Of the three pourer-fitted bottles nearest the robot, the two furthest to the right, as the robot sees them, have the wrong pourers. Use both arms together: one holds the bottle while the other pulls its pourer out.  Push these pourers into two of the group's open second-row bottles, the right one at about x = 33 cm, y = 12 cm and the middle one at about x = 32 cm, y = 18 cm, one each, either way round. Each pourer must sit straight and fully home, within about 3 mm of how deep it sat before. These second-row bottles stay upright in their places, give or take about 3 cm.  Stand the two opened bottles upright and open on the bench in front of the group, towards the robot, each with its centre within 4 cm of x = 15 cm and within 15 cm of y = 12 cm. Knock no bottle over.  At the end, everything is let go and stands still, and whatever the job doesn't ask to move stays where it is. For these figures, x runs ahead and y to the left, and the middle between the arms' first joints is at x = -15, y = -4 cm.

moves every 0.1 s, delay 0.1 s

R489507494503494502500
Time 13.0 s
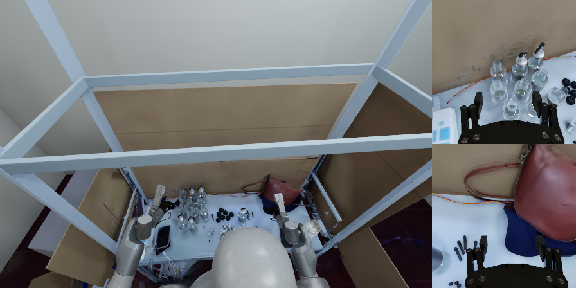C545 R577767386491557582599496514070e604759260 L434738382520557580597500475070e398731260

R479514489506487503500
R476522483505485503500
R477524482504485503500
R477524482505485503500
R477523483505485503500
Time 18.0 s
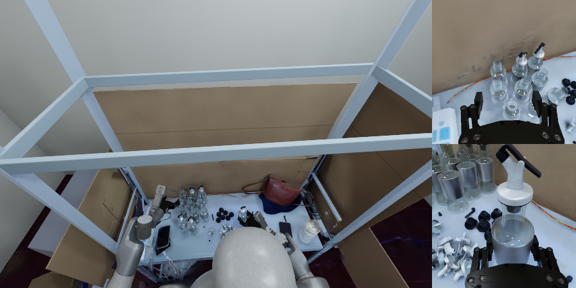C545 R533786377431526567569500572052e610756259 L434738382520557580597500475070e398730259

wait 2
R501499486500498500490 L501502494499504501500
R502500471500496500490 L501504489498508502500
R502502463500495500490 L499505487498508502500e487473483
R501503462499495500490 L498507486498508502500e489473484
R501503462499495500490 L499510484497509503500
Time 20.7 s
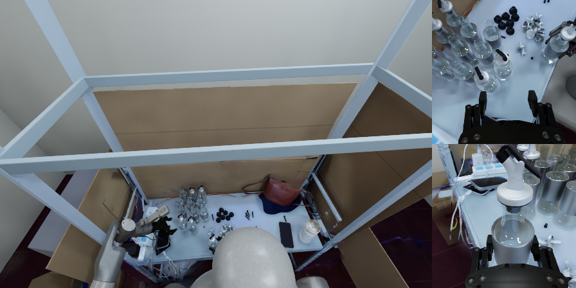C545 R486786337411526537538500592052e599761255 L439748349558573536552501414059e392710247

R463499502500496500490 L500506490498509502500e497487504
R462499502500496500490 L500507489498507502500e497488502
R462499501501496500490 L500509487497506502500
R462499501501496500490 L501510486498504501500
R462499501500496500490 L501510486
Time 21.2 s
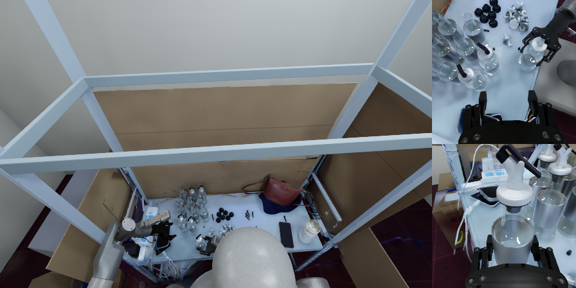C545 R468786337409526531532500595052e588765263 L439751344560576526540500408059e391707247

R462499502500496500490 L501511486
R464499501500497500490 L501511487
R477499501 L501508491e501494490
R480499500500498500490e494499519 L501508493e500491492
R480501500500497500490e495498522 L501509492
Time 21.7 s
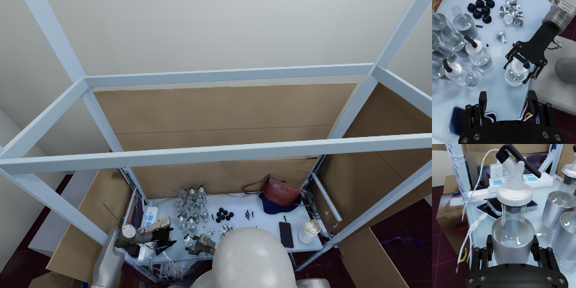C545 R453786337407526527528501596052e577766270 L440755339560575526539500408059e393708242

R481501500501496499490 L501508492
R484500501 L500506495
R489499499 L500504497
R493503498e502498511 L501505496e500493496
R496506499e505498513 L501505495e500493495
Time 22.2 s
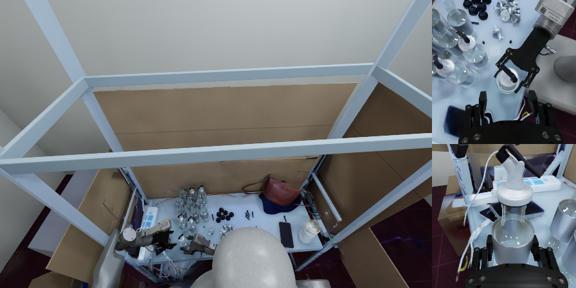C545 R446786337406526525526501597052e574765276 L440758336560575526539500408059e394707240

R498509500 L501506494
R497509500 L501505496
R497508499 L501505496
R496506499 L500506495
R497504499e502498509 L500504496
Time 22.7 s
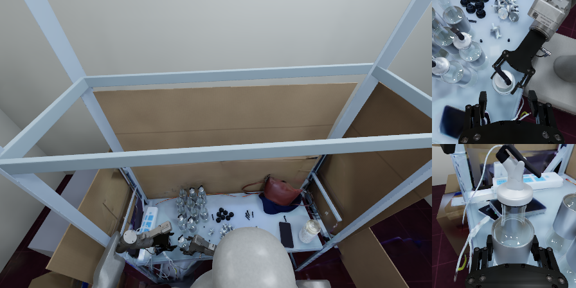C545 R446790337407526524525500597052e574765279 L440760334560576525539500408059e394705239

R498503499e503498509 L500502498
R499502499
R500502499
R500502499
R500502499
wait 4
L506508504
L511517509
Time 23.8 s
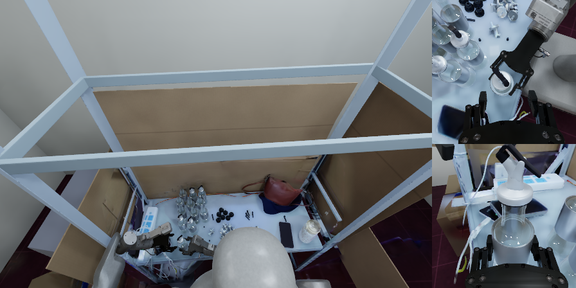C545 R445790337406526524525500597052e575764281 L440761334560576526539500408059e394705239

L514521509
L512521509
L510516506
L508511503
L504505501500500500460
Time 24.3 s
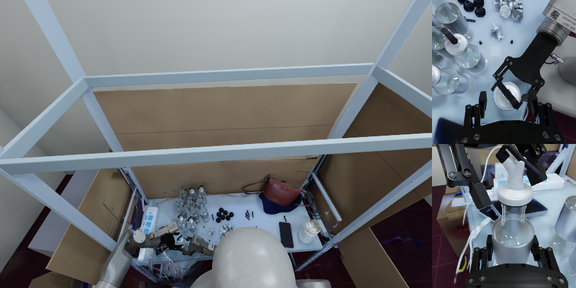C545 R445790337406526524525500597052e575764281 L446770338560576526539500408059e391703245

L501502500500500500460e501504500
L500500500500500500460
L500499501500500500468
L500499501500500500468
L500499501500500500468
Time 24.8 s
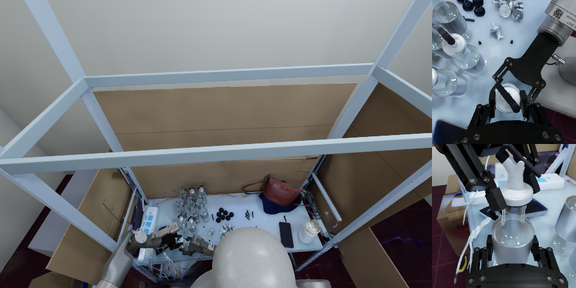C545 R445790337406526524525500597052e575764281 L447771339560576526539500408033e391704246

L500496500
L500492500
L500488501
L500484502
L500479502
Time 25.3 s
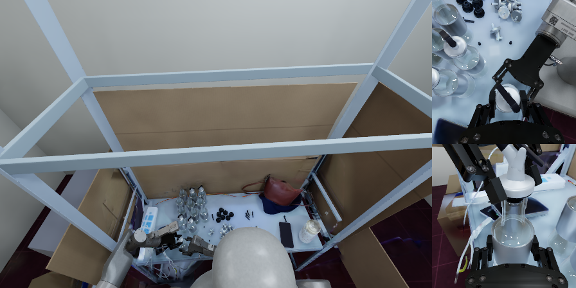C545 R444790337406526524524500597052e575764281 L447768338560576525539499408033e392704245

L500474502
L500483502
L500494502
hold
hold
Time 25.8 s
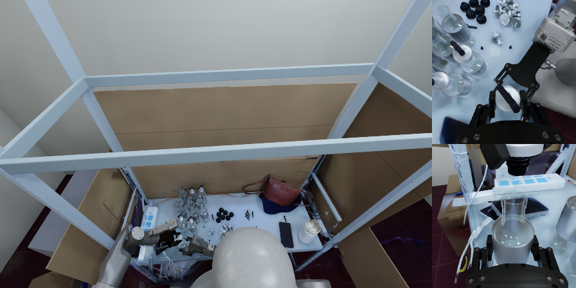C545 R444790337406526524525500597052e575764281 L447762338560576525539500408033e392704245

R500500501500499500518 L504490508
R500499500500499500518 L507480514
R501499500500500500516 L509476520
R499493499 L509478522
R512491495e518499502 L511483524
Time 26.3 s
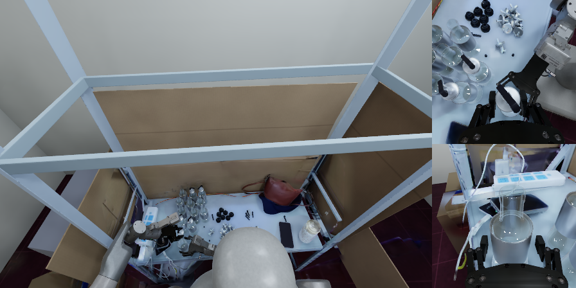C545 R445791337407527524524500597068e577764281 L450754345560576525539499408033e390702252

R524489492e530499498 L512487526
R530490490 L512493527
R530488490 L512497527
R527490497500503501500 L513499527
R523490504500507501500 L514501527
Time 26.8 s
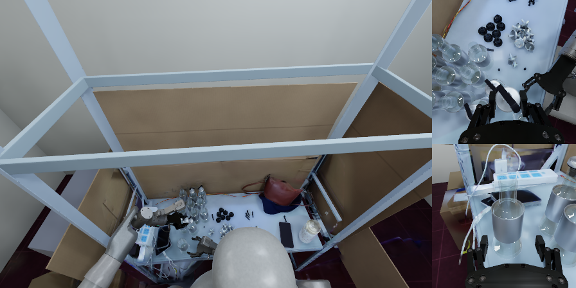C545 R460788335407527526527499596068e588764278 L456749359560575526539500408033e389694267

R517492509500513502500 L514503526
R512494512500516502500 L513503526
R508495513500517501500 L513505526
R506493517500517501500 L513507526
R501493509500510502500 L508506515
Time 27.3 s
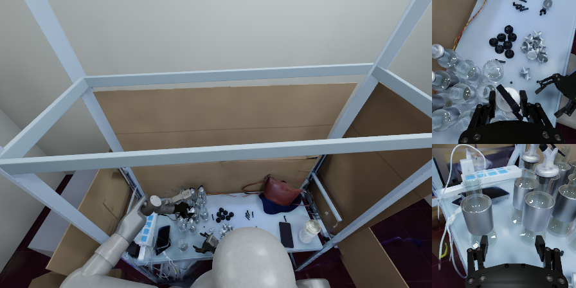C545 R467787343417527549550499586068e590764270 L462750371560576526539500408033e391687281

R500494507500509502500 L506509511
R501495510500511502500 L506512513
R500495508500510502500 L507513513
R499496504500505501500 L504508507
R497497504500502501500 L502507504
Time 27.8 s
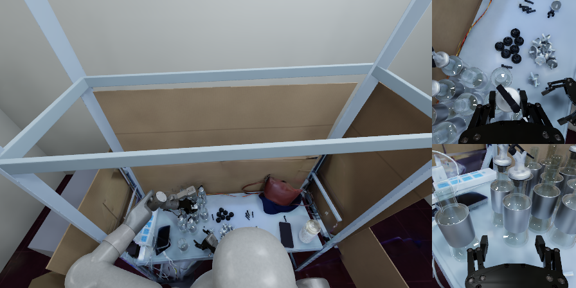C545 R468786348427526563565499576068e585765264 L465755377560576525539500408033e394686290

R497497507500502501500 L502508505
R497496507500503501500 L502509505
R497496507 L502508504
R497496506500501502500e499500509 L501507504
R497496506501502501500e500500510 L501507504
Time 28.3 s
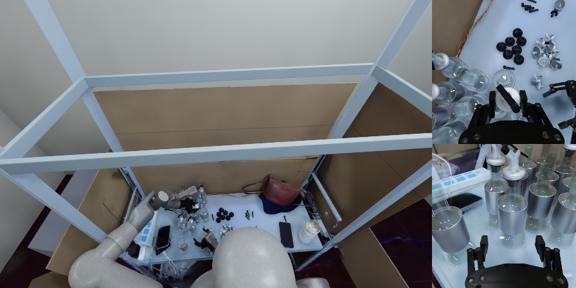C545 R468787351430527566568500573068e582765264 L466758380560576526539500408033e395686293

R496495506 L502508504
R496496503 L501506503
R496495501 L500503501
R496495500
R496495500
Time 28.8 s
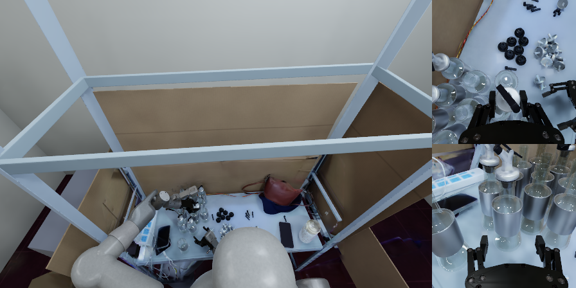C545 R468787353431527567570499572068e582765267 L467760381560576526539500408033e396686295

R497495500
R497495500
R497496500
R498497499
R499498499
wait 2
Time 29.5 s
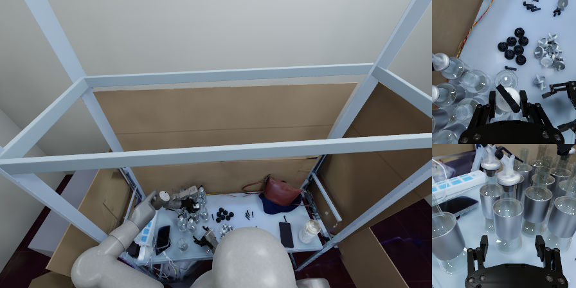C545 R467786353431526567569499572068e581766268 L467760381560576526539500408033e396686295

hold
R490504508 L508504503
R480508516 L517508506
R477508521 L521510506
R480507520 L520509506
R487505515 L513506504
R490504513e494497521 L506508502
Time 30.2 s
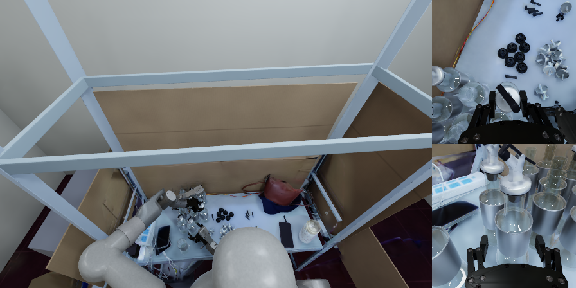C545 R458789359430526567569500572068e573765274 L474764384560576525539500408033e399687301

R491504513e496496523 L501510501
R493502510 L500509500e503497504
R497501505500501500460 L500509500e503496504
R499501502500501500460 L500507501
R500501501500500500460e505498510 L500506501
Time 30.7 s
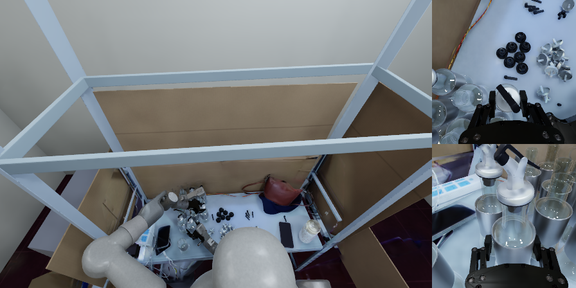C545 R455790363430526567569500572055e570764280 L475769384560576525539500408033e401687303

R501501500500500500460e507498512 L500505500
R502501502501500499460 L499506500
R502501502500501499460 L498507500
L497508499
L497508498
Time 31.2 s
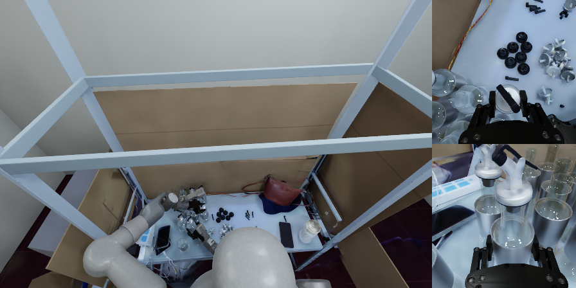C545 R455790363431526567570500572053e571764283 L475771385561575526539500408033e401687304

Re506498509 L497507498
Re505498509 L498504499
L498503499
L498503499
L498503499
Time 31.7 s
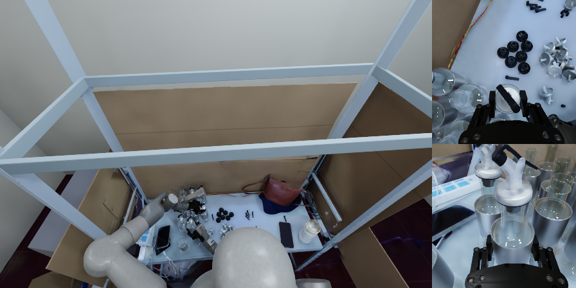C545 R455790363431526567570500572053e572763284 L475772384561575526539500408033e401688304

L498503498
L498503498
L498503499
L498503499
L498503499
L499502499
L500500500
L500500500499499500522
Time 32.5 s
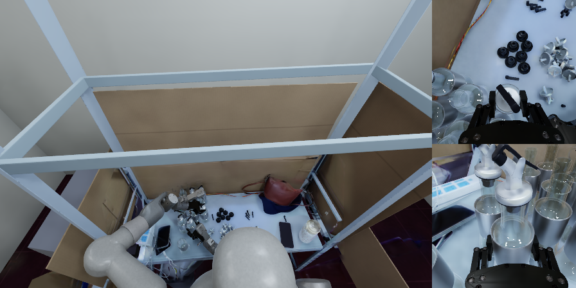C545 R455790363431526567570500572053e572763285 L475772384561575526539500408033e401688304

L500501499500499500522
L500501499500500500519
L501498500500501500505
L501498501
L501498501
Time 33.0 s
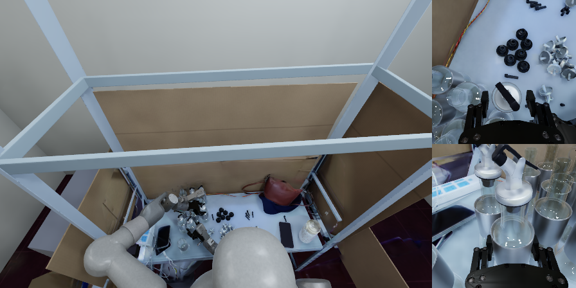C545 R455790363431526567570500572053e573763285 L475773384560576525539499408054e401687303

L501498501
R502495498 L495487499
R504491495 L490476497
R505487493e513499504 L489467498
R505487492e514499505 L492464498
R507490490502496500490 L494464495
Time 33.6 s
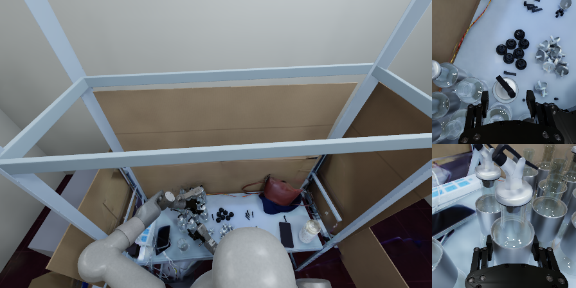C545 R457788361431527567570501571053e576763285 L471764382560576525539499408054e399685299

R509492486501493501490 L495465492
R512496484500493501490 L496473482
R512496484501494500490 L498479474
R511498483501494500490 L500488468
R511498482500493501490 L500494467
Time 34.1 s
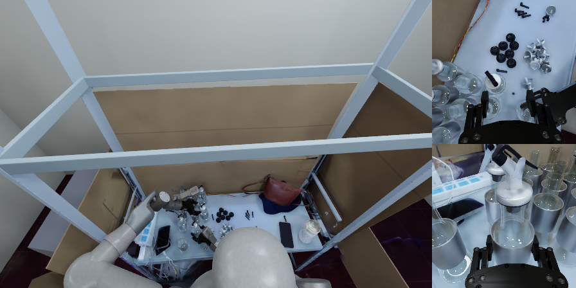C545 R463786355425526561563499578053e587762285 L470751373560576525539500408054e394684288

R512498483500493501490 L500497466
R512497483500494501490 L501497466
R511497483500494501490 L501497465
R511497482500494501490 L501498465
R511498483500494500490 L501501466
